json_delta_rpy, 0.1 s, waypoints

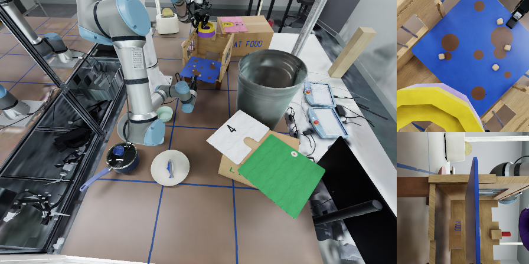R 338 -79 171, 15 99 -1, 0 1 100, 5. L 354 163 382, 0 0 -100, -88 -48 0, 35. Camera 413 -1126 991, -3 57 -82, 100 5 0

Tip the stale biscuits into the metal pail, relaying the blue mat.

{"right": {"position": {"x": -19.2, "y": -69.9, "z": 56.1}, "rotation": {"roll": 0.3, "pitch": 0.0, "yaw": -0.2}, "grip": 0.00}, "left": {"position": {"x": -0.2, "y": 0.0, "z": -0.1}, "rotation": {"roll": 0.0, "pitch": -0.1, "yaw": 0.2}, "grip": 0.00}}
